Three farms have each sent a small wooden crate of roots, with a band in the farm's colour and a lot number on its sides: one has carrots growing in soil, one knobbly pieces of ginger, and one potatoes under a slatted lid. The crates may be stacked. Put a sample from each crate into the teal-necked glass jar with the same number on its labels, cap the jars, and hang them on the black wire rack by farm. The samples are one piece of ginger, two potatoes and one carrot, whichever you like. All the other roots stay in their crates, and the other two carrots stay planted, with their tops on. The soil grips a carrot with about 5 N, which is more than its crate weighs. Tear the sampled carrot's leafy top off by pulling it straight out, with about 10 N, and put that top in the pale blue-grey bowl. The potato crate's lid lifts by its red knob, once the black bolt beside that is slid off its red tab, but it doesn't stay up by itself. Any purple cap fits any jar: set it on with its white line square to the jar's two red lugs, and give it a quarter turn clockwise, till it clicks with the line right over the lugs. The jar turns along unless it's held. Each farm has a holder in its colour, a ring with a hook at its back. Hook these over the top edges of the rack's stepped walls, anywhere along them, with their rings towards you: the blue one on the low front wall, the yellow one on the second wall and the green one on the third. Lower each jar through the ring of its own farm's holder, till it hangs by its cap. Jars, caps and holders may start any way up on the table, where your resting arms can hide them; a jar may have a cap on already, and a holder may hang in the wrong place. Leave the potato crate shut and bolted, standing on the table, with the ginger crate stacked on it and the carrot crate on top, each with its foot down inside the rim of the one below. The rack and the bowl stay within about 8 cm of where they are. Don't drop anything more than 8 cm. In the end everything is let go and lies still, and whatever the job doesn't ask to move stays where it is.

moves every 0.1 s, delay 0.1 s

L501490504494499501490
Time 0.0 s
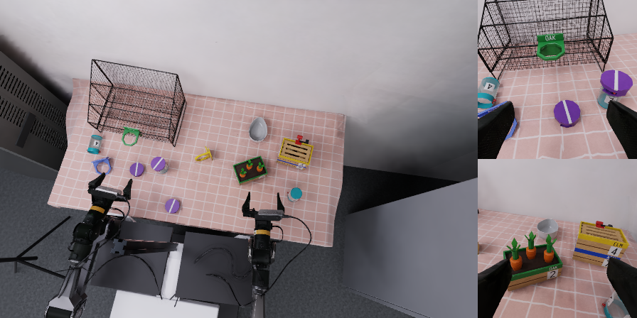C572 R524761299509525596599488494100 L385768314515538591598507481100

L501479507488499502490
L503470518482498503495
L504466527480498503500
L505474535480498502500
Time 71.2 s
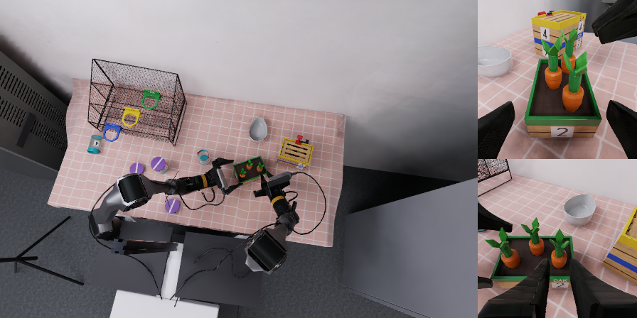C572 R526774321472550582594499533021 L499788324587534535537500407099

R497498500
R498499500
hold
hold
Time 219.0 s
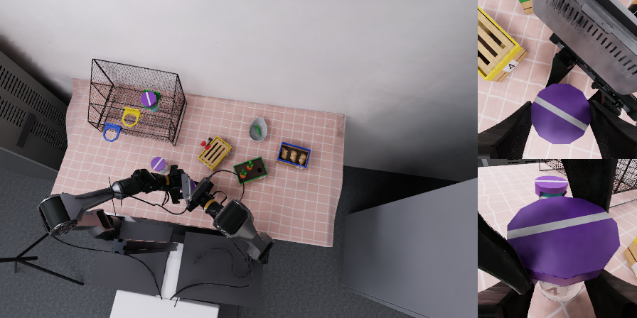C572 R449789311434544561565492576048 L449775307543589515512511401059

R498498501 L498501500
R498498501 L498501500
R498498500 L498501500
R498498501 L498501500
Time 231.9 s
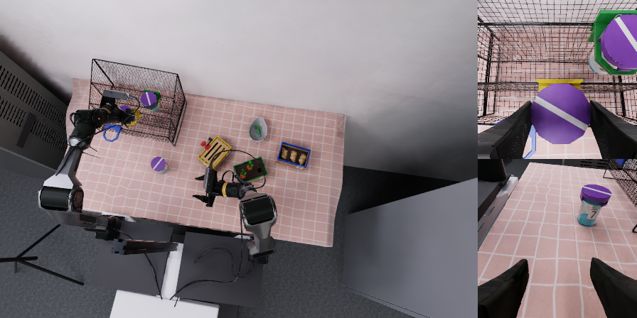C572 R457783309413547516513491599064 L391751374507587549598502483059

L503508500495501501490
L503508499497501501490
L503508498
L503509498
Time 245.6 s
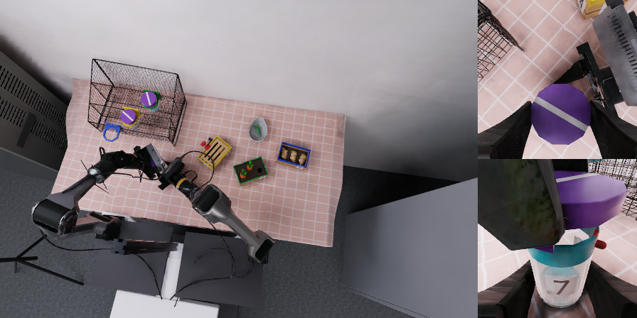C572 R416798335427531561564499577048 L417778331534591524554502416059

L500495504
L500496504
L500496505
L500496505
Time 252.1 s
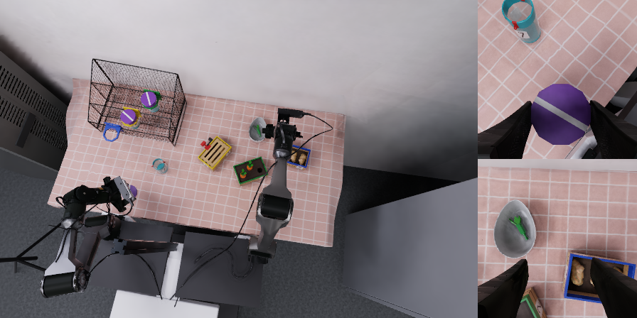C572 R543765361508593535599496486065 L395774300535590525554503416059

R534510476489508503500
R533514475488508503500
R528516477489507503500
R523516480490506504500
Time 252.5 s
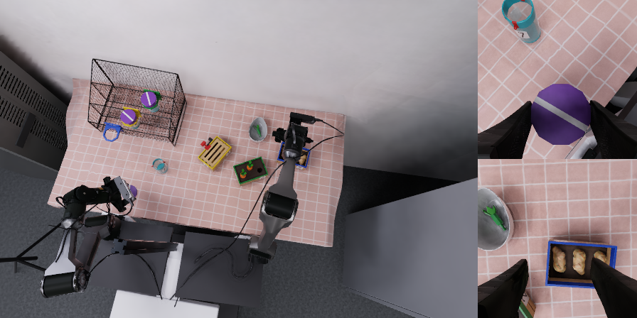C572 R555769353509597524597497476065 L395774300535590525554503416059

R517517483492504503500
R512516486493503503500
R508516489494502502500
R506516489494502502500
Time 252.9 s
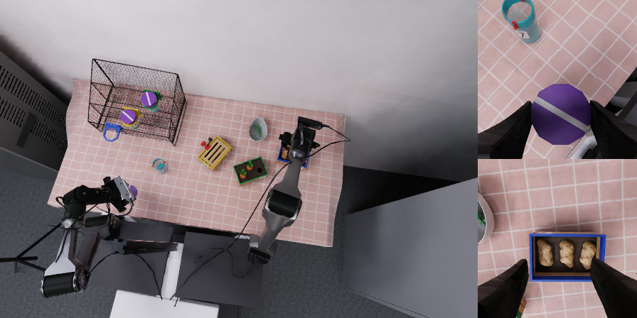C572 R559772351508598520596498472065 L395774300535590525554503416059

R504514490495501502500
R503513492496501502500
R503513493496500502500
R503514494496500501500
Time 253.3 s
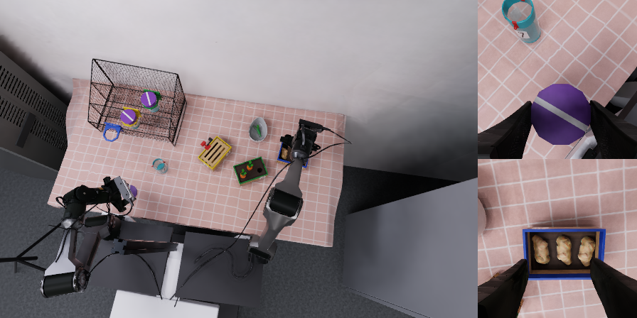C572 R559774349507598517596498471065 L395774300535590525554503416059

R503514495497500501500
R502512496
R502509497
R503506497
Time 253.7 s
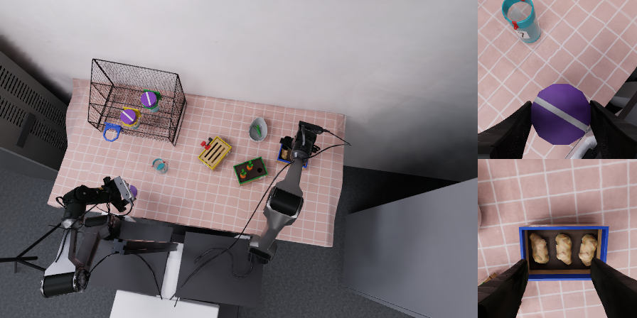C572 R560777348506599516596499471065 L395774300535590525554503416059

R503505497
R502505497
R502504498
R501503498
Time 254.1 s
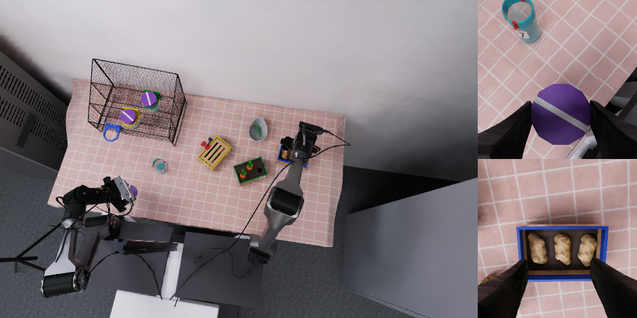C572 R560778348506599515596498471065 L395774300535590525554503416059

hold
hold
hold
hold
R501507499499499500469
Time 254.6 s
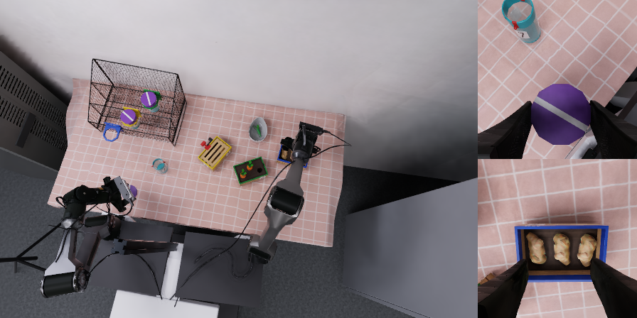C572 R560778348506599515596498471065 L395774300535590525554503416059

R502515498498498501469
R503521498498497501482
R505523500499497500500
R504522503
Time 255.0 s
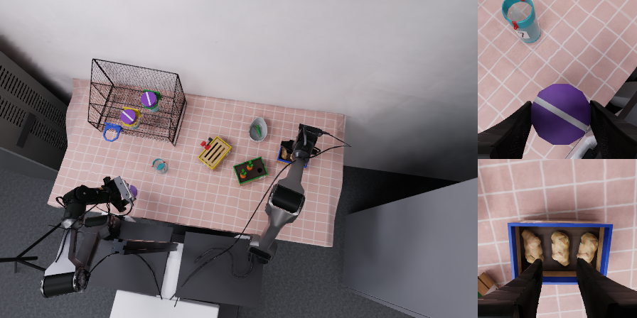C572 R561784346505599511597498474035 L395774300535590525554503416059

R502521505
R501514504
R501513504
R500511504
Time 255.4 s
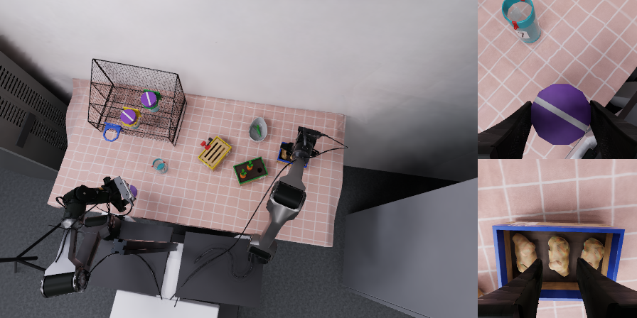C572 R562789347505599511597498475035 L395774300535590525554503416059

R500512505
R500510504
R500509504
R499508504
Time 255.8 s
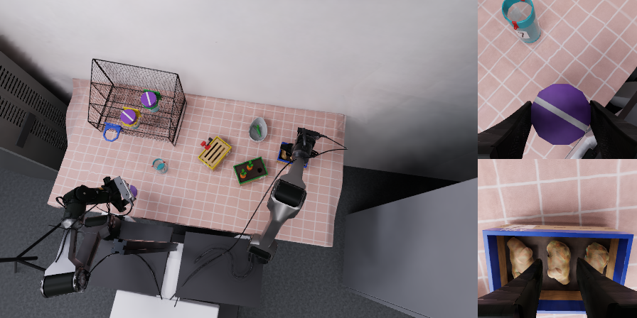C572 R562793347505599511597498475035 L395774300535590525554503416059

R499509504
R499509504
R499506504
R499503503
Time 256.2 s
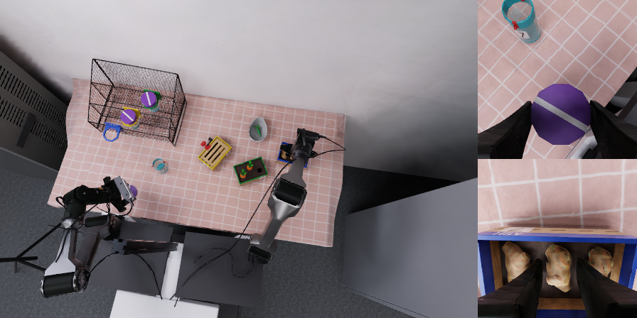C572 R562796347505599511597498474035 L395774300535590525554503416059

R498501503
R498500503
R498500503
R498500503
R498500502
R499500502
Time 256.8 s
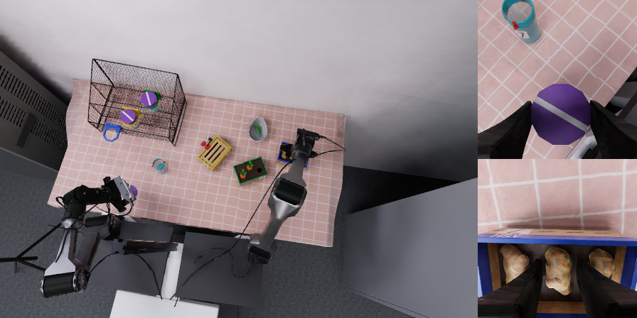C572 R562796348505599512597498474035 L395774300535590525554503416059

hold
hold
R499499501501500500494
R500499501501500500494
R500500500500500500489
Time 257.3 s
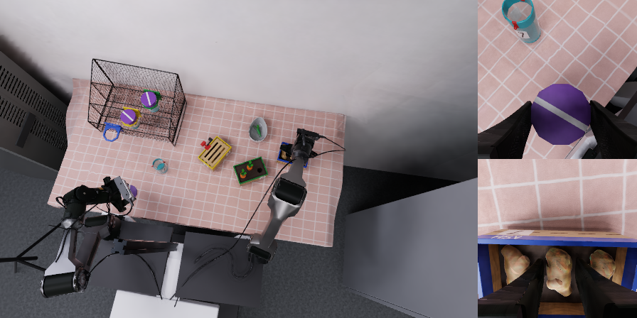C572 R562796348505599513597498474030 L395774300535590525554503416059

R500499500500499500489
R500499500500499500489
R500500500500499500489
R500500500500500500494
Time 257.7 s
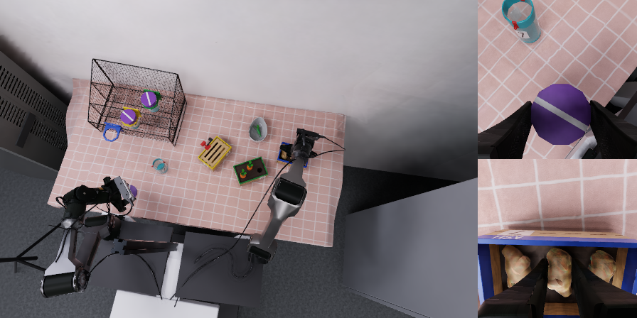C572 R562796348505599513597498475024 L395774300535590525554503416059

R500500500500500500494
R500500500500500500494
R500500500500500500505
hold
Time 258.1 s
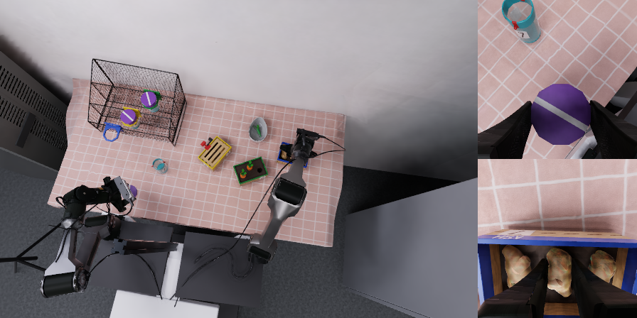C572 R562796348505599513597498475024 L395774300535590525554503416059

hold
R500480499
R500461499
R489460509504497499500
R477468518507494498500
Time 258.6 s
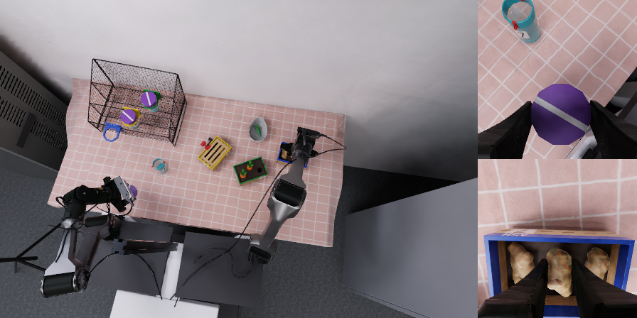C572 R562789349505599514597498475024 L395774300535590525554503416059

R468480525509492497500
R476488521507494497500
R475491520508494497500
R472493520510494497500
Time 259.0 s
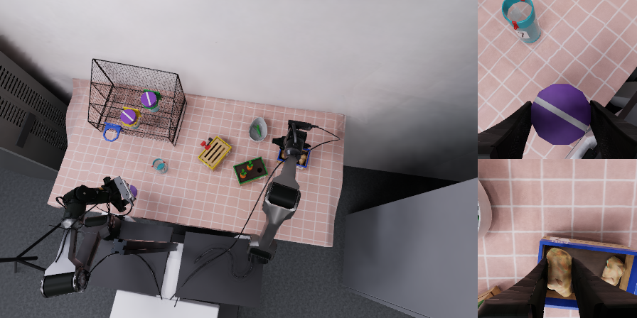C572 R552785355506598521599498485024 L395774300535590525554503416059

R467493523511492497500
R474494519509494498500
R473494518509494498500
R470494518510493498500
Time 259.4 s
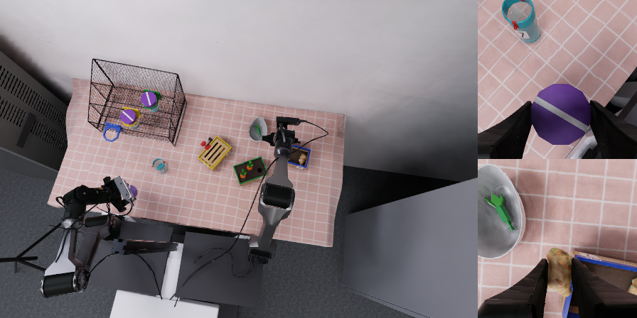C572 R542784361505595531600497493024 L395774300535590525554503416059

R464493520512492498500
R472493516510494499500
R471492514510494499500
R468492514510493500500
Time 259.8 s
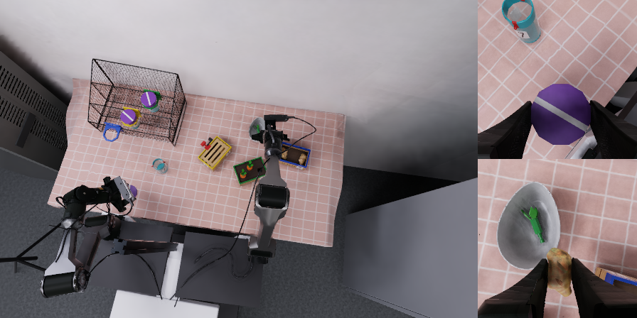C572 R530784366503591541600496503024 L395774300535590525554503416059

R462491515512492500500
R469492512510494500500
R468491510510494500500
R465491510510493501500
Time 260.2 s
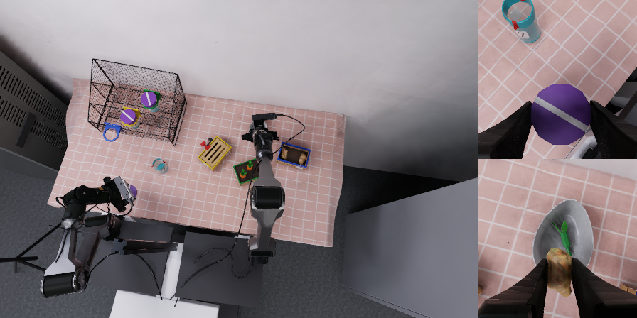C572 R519783369499587548599495510024 L395774300535590525554503416059

R460490510512492501500
R469491508510494501500
R468490506510494501500
R465489505510494502500
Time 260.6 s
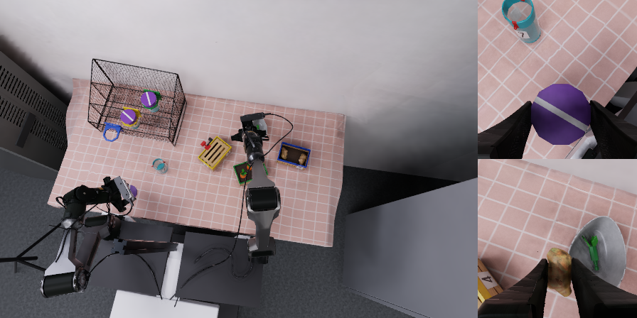C572 R506782370493582557598495519024 L395774300535590525554503416059

R459489505512492503500
R467490505509494502500
R467489503510494502500
R464489500510493502500
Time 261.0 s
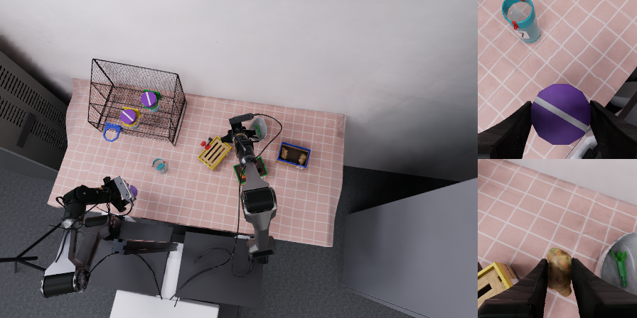C572 R494781371487577563597496526024 L395774300535590525554503416059

R459489499512492503500
R468489500509493502500
R468488498510493503500
R465487496510492503500
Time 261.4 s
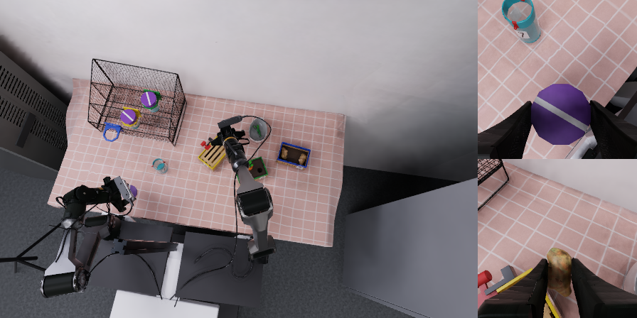C572 R484780369480571567594496533024 L395774300535590525554503416059

R459487494511491504500
R467489495509493503500
R468488493509493504500
R466488491510492504500
